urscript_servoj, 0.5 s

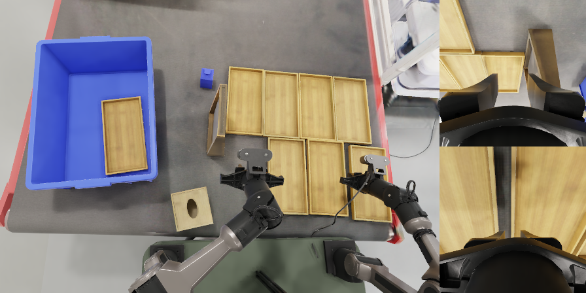R joints -10 81 -36 5 29 -11, 281 -340 72, 34 0 -94, 5 100 2, 21. L joints -53 90 -78 25 66 -59, 277 66 220, 53 0 -85, 2 100 1, 35. Camera 149 205 952, 25 -8 -96, 0 -100 8
servoj([-0.1720, 1.4183, -0.6351, 0.0932, 0.5039, -0.1995]) # right
rq_move(193) # right
servoj([-0.9322, 1.5718, -1.3601, 0.4382, 1.1561, -1.0294]) # left
rq_move(151) # left

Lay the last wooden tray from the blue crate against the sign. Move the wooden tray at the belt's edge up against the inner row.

servoj([-0.2770, 1.3709, -0.6700, 0.1475, 0.5641, -0.3369]) # right
rq_move(192) # right
servoj([-0.6922, 1.3784, -1.1771, 0.3549, 1.0609, -0.7606]) # left
rq_move(148) # left
